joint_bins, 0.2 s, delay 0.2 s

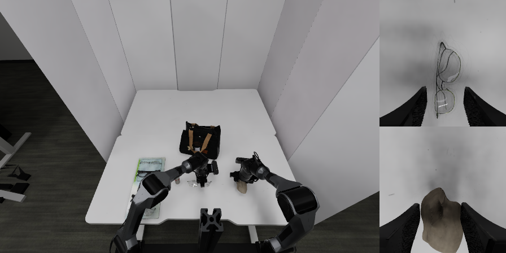R joints 13 97 -55 -8 45 28, 312 -235 78, 15 -2 -99, -14 -99 0, 51. L joints -46 123 -98 3 62 39, 324 -17 72, 6 -7 -100, -100 -7 -6, 45. Camera -126 27 973, 69 2 -72, 1 -100 -2

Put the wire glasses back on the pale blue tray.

128 128 128 128 128 128 102 128 130 126 128 129 128 158
